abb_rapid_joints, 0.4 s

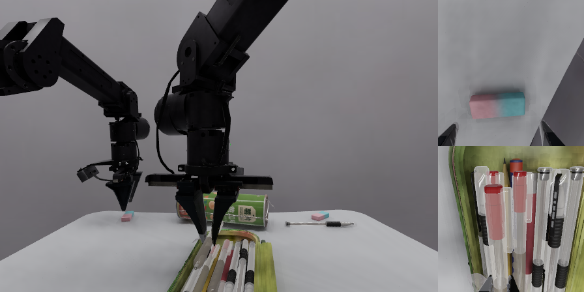R joints 49 128 95 -54 3 57, 287 13 58, 0 1 -100, -15 -99 -1, 10. L joints -7 157 146 -72 0 -108, 535 227 42, 7 -1 -100, 98 17 6, 60. Camera -28 -8 190, 100 2 -3, 2 -100 -1
T_ROB_R: MoveAbsJ [48.7,128.5,94.8,-53.5,2.7,56.6], vmax, fine, tool0;
T_ROB_R: g_MoveTo 10.4;
T_ROB_L: MoveAbsJ [-7.3,157.0,146.1,-72.0,-0.1,-107.8], vmax, fine, tool0;
T_ROB_L: g_MoveTo 60.1;

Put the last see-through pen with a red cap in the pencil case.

T_ROB_R: MoveAbsJ [48.5,129.3,94.0,-51.9,3.0,56.4], vmax, fine, tool0;
T_ROB_R: g_MoveTo 0.0;
T_ROB_L: g_MoveTo 60.2;
